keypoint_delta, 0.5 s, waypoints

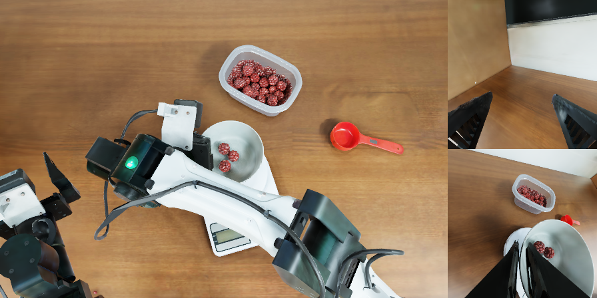R -50 758 287, 36 69 63, 93 -30 -21, 8. L -332 685 211, -46 10 88, 89 2 46, 95. Camera 897, -1 94 34, 100 1 0

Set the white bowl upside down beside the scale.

R554437641395520477383542489 L500500500504500502496500498
